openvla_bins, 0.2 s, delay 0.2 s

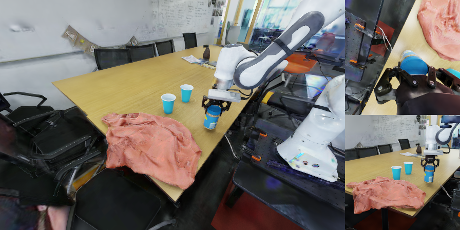R 224 -6 737, -4 79 61, -98 -15 14, 76. Camera 565, 4 -79 -61

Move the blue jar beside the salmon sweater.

119 137 116 127 151 145 101
